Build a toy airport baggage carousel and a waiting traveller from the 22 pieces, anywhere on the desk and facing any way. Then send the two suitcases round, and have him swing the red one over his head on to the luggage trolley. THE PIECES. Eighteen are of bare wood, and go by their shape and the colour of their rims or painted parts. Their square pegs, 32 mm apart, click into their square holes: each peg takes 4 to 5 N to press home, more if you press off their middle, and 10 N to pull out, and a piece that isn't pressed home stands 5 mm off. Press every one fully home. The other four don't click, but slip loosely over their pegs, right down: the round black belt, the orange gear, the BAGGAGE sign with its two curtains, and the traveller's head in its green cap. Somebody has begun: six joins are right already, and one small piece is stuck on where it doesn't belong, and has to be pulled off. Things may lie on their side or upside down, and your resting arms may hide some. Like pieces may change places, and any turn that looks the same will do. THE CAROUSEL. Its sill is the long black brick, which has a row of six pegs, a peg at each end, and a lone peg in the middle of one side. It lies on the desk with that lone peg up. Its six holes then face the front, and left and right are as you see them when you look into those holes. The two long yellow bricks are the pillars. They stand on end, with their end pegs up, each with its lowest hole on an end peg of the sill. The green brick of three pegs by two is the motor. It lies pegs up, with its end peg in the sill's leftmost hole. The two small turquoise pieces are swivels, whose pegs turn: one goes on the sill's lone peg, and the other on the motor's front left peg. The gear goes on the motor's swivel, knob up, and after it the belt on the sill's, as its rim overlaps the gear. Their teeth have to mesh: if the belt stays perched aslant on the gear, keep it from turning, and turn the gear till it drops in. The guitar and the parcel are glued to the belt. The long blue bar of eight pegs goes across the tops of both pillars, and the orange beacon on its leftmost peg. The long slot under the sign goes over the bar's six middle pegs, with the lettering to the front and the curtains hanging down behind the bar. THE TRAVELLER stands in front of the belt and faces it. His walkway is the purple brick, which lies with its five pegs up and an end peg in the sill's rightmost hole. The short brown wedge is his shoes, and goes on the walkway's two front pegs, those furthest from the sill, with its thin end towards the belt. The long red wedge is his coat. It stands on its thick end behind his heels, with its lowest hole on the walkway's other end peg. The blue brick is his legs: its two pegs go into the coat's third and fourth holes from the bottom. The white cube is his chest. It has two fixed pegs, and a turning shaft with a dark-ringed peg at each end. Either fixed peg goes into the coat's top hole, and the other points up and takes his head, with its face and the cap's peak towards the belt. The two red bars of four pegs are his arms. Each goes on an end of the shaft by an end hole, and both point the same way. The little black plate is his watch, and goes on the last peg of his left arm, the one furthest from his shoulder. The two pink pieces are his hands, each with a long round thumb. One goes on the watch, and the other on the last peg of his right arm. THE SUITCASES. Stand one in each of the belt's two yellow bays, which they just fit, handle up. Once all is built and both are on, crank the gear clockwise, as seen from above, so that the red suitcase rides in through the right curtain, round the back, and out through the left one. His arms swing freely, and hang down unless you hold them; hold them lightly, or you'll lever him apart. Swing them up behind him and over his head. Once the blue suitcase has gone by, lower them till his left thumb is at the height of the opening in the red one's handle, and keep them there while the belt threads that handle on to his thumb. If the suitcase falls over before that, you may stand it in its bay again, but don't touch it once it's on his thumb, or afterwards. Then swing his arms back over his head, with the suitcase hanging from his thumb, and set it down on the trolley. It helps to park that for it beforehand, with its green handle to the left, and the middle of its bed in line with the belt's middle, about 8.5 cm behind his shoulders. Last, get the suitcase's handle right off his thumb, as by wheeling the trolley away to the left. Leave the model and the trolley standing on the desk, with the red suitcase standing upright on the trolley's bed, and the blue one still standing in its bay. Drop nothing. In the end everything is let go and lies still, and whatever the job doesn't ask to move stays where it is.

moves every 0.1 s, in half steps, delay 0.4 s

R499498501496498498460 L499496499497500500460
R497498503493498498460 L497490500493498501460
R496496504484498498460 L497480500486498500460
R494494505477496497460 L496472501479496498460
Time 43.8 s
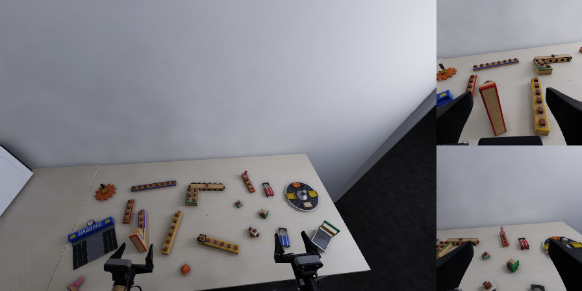C546 R571682311491502600599506509100 L426697304502526596600503497100

R491492508469496493460 L493464501470494498460
R493492510463496493474 L491462503463494499473
R494494511459496492490 L493458507459494497489
R494496511456496492500 L493460510456494497500
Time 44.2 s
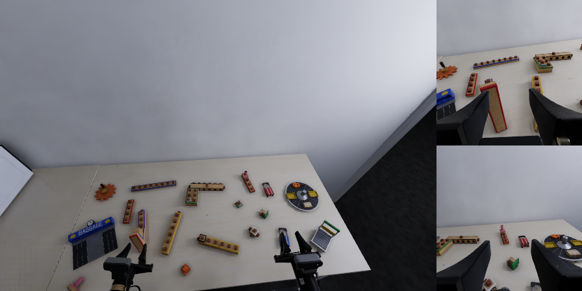C546 R571681311490508599599506510036 L426695304501533594600503498037

R495496513455496490500 L488462514456492497500
R497496511455496490500 L485464514455490496500
R500498511455498490500 L485466519455490496500
R501500510456498492500 L487470521458490496500
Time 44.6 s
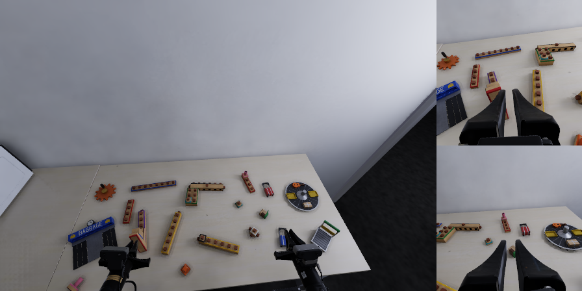C546 R569680312488529595599505511010 L425688305499552585600503500010

R504502507469500493500 L492482515470494495500
R504502507469500493500 L491486514475494496500
R504500507469500493500 L491488514475494496500
R505498506472500494500 L494488514477496497500
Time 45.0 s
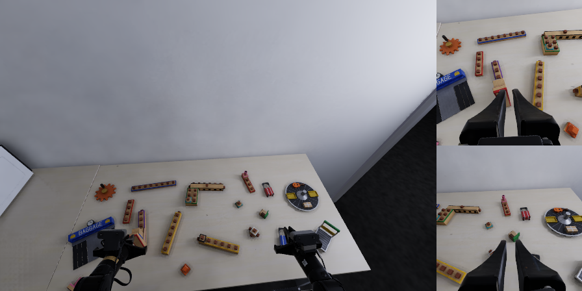C546 R569679314488552584599503512010 L422682308495572570600502504010

R505500506472500494500 L493490513480496497500
R507500507469502493500 L494490511482496498500
R508500509471502492500 L495492510484496498500
R510498507471502492500 L497494508487496498500
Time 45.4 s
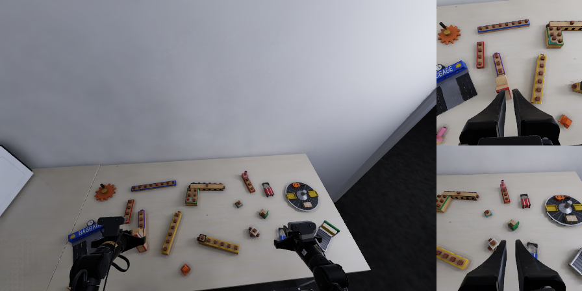C546 R569678315489565575599503512010 L421679310494581559600502507010

R508498506468502492500 L497494508489496497500
R508500506469502493500 L496496507493496498500
R507500504472502494500 L498498504
R507502504479502495500
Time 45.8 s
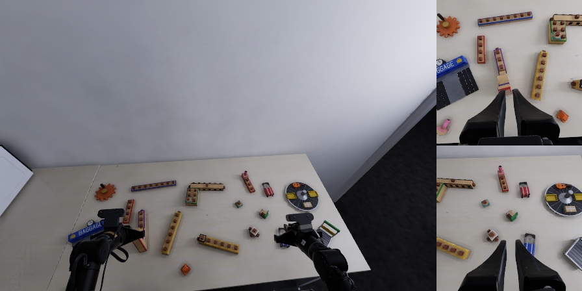C546 R570678316492577564599501511010 L420678312494585552600501509010

R506500503485502495500
R506500503490500495500
R504500502494500497500
R504500502
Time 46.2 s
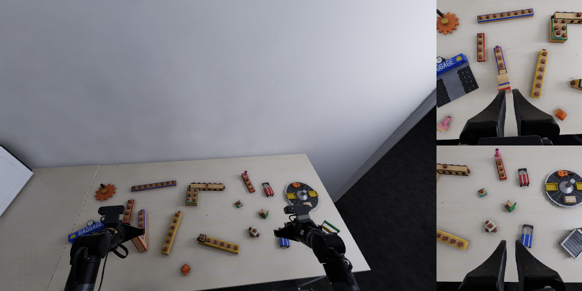C546 R570678317494585552599500511010 L420677312494587550600501510010

R504500502
hold
hold
hold
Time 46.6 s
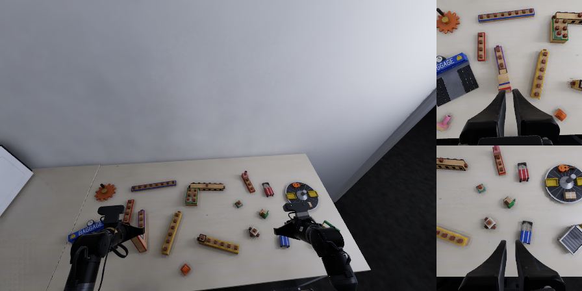C546 R570678317495587549599500510010 L420677313494587549599501511010

hold
hold
hold
hold
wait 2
